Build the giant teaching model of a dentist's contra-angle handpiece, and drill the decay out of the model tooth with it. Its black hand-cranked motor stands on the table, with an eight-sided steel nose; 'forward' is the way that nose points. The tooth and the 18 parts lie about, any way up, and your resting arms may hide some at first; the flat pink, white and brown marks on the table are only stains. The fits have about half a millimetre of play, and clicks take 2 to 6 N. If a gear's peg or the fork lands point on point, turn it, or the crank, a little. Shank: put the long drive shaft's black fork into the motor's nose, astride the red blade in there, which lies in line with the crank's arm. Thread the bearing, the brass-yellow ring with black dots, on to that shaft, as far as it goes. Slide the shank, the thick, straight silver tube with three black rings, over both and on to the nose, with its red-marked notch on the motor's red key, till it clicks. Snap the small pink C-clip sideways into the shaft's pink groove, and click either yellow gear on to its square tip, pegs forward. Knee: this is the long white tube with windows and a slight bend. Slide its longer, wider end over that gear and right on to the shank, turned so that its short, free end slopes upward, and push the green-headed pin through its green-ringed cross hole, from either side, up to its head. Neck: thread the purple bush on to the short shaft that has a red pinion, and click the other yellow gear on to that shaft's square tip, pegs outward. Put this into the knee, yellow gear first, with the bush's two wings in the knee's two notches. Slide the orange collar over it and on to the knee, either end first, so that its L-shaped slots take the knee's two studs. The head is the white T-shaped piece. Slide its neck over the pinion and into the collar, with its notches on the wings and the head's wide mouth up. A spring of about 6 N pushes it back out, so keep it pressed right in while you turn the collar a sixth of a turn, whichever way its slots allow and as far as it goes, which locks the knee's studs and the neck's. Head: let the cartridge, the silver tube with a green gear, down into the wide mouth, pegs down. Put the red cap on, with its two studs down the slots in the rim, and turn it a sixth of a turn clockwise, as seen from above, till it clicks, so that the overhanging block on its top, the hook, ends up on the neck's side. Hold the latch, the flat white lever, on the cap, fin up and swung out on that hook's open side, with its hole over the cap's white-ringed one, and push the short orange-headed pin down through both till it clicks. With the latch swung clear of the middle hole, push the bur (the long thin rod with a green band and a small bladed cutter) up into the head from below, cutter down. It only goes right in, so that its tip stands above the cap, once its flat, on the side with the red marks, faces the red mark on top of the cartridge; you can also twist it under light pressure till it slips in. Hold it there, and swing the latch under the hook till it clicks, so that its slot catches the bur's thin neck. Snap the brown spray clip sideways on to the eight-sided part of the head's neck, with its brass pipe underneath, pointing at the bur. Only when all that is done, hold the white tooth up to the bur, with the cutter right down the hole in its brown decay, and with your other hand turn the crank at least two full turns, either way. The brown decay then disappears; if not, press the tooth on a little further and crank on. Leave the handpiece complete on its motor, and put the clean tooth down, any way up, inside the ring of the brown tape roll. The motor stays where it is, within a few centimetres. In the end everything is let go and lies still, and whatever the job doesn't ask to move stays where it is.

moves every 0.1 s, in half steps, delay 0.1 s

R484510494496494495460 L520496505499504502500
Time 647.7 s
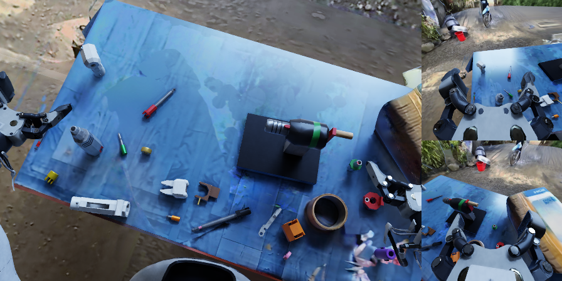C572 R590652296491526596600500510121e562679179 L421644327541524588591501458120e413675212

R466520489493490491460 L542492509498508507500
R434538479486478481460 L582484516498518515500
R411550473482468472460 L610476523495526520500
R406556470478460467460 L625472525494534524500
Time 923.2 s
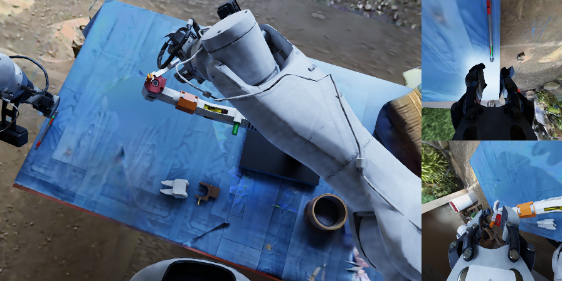C572 R484650346458577547551563442038e561605255 L395703343504599510407500537032e382627259

L502546499496498501500
L502546499
L502540499
L500530500e515522500
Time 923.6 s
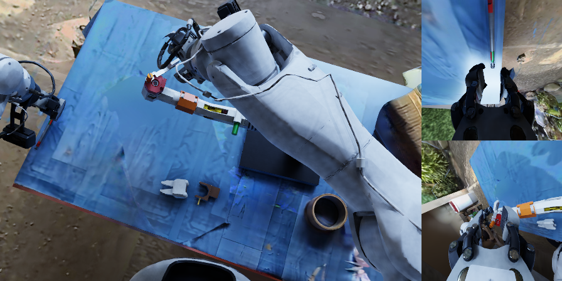C572 R484650346458577547551563442038e561605255 L396710344504599509407501536032e385629261

L499522498e512520499
L504512499
L499504498
L499502498501500502468
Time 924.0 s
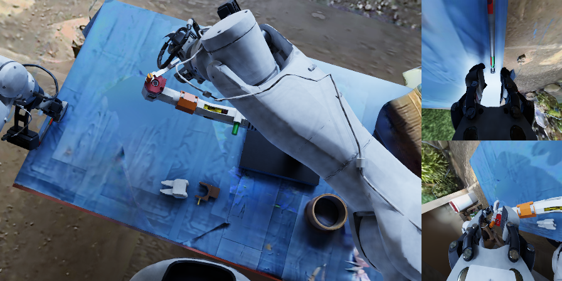C572 R484650346458577547551563442038e561605255 L395713343504600509407501536032e387632261

L499502498501500502468
L498504499500500500480
L498502501500500500492
L498502501500500500492
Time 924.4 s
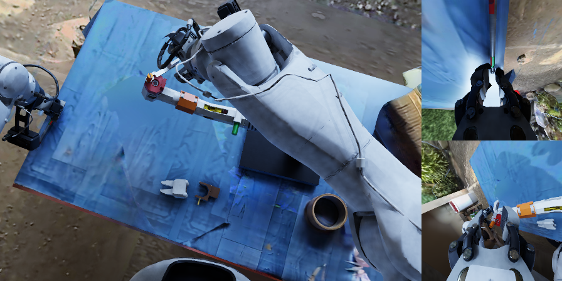C572 R484650346458577547551563442038e561605255 L395713343504600509407500536010e386631260

L498502499500500500492
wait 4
L500490500
L500478500
L512464497506506515492
L526452497512512528492
L547462489518526543492
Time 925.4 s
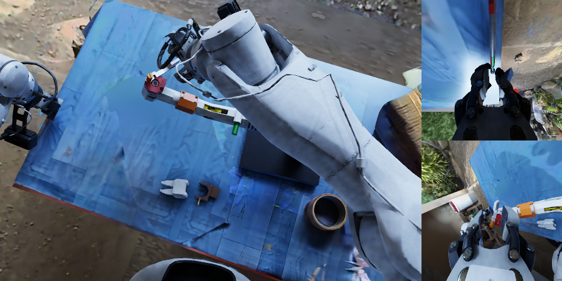C572 R484650346458577547551563442038e561605255 L397706343494599513408490539010e383630259

L550472486524532556492
L555482482525536558492
L554484485525538558492
L548484486522540556492
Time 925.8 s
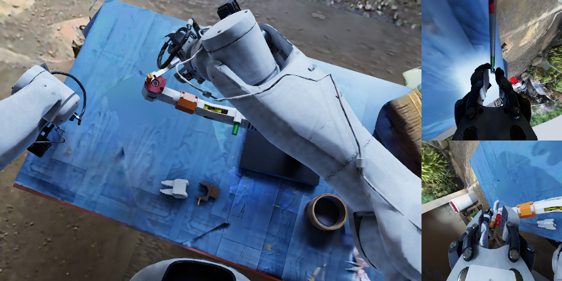C572 R484650346458577547551563442038e561605255 L404701341460584536432447551010e382630258

L551486488522544554492
L544486488520546555492
L546488485519546553492
L544488488517548553492
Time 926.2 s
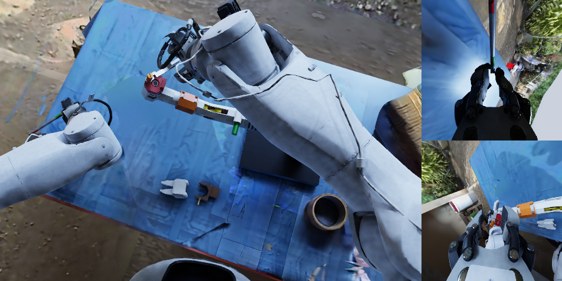C572 R484650346458577547551563442038e561605255 L412697339447557562477419554010e384632259

L542488488515548552492
L538486489515550552492
L537486490515550552492
L530498481512546551492e481526468
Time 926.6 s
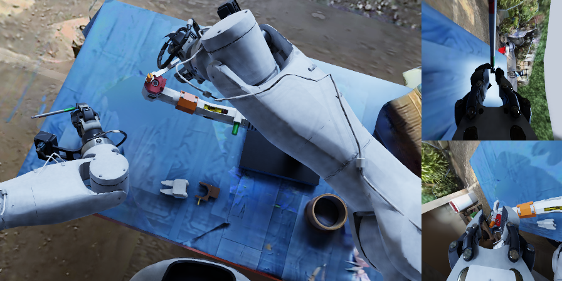C572 R484650346458577547551563442038e561605255 L421693338458529586527414543009e384634257

L532494487510550551492e475512472
L529496484508550550492
L529490486508550552492
L532488489508550552492
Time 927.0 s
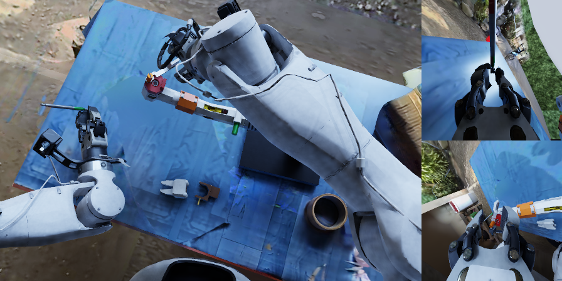C572 R484650346458577547551563442038e561605255 L428691336485511598569430518009e379634252

L533486491508550552492e467474480
L533484491508550552492e465470479
L530486489508548550492
L533482491508548552492
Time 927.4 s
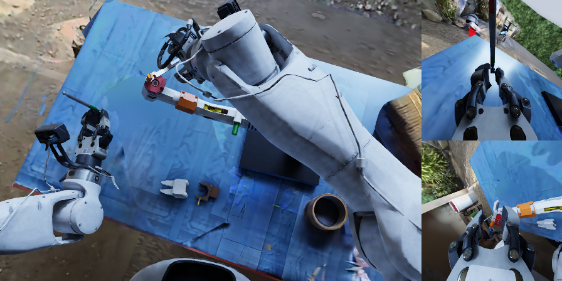C572 R484650346458577547551563442038e561605255 L436689333520506598590460484009e373627250

L535480490511548553492
L538478489513548553492
L543478490513546553492
L547472491514544550492
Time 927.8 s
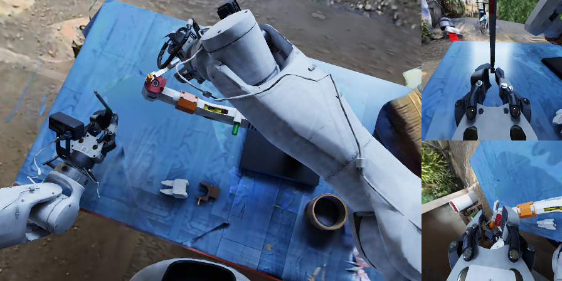C572 R484650346458577547551563442038e561605255 L445686330550514586587499450009e369618249

L553468489516544550492e487462491
L545472491513534538492e490474493
L532474497511522524492
L518482499505512511492
